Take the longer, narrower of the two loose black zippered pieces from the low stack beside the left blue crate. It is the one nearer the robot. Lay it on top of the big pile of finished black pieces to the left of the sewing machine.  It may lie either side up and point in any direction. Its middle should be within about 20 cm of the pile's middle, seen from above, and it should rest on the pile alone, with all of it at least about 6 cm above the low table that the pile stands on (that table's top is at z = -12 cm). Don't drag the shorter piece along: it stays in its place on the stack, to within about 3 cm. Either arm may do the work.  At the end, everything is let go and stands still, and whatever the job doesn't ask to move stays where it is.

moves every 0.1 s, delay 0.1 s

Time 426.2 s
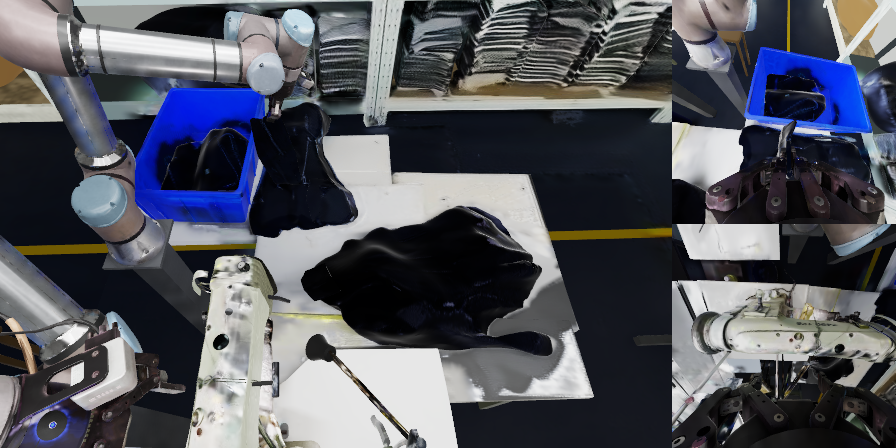C556 R453621255550586502495501600088 L447680460465593511495486599009

hold
hold
hold
hold
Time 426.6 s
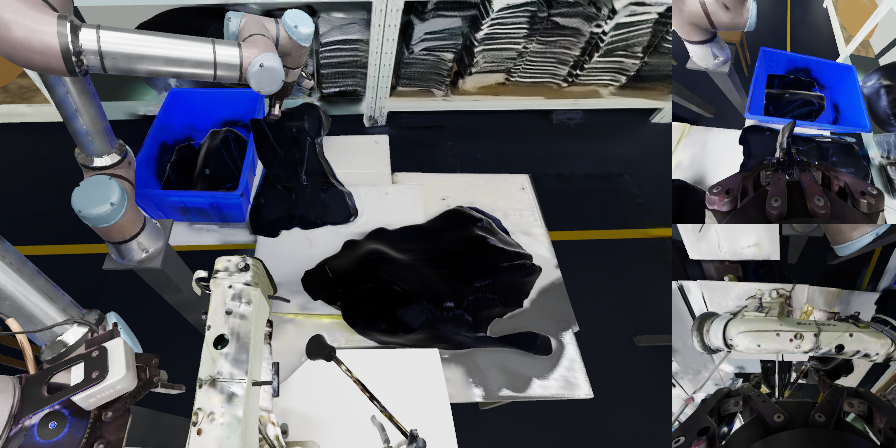C556 R453621255550586502495501600088 L447680460465593511495486599009

hold
hold
hold
hold
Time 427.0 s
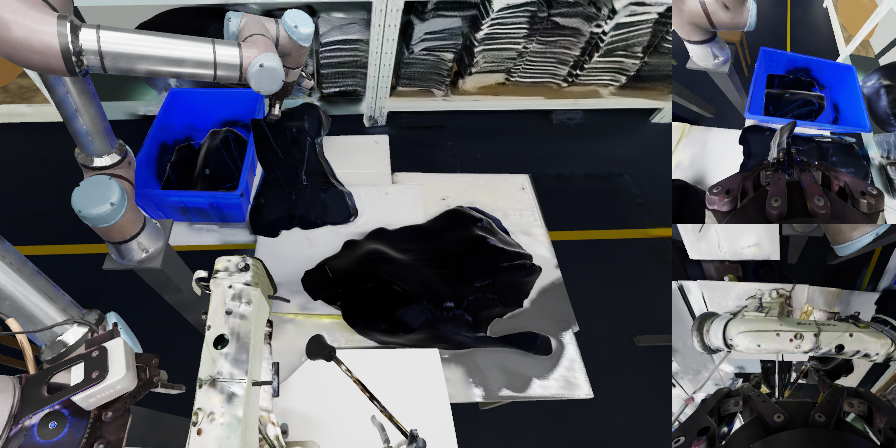C556 R453621255550586502495501600088 L447680460465593511495486599009

hold
hold
hold
hold
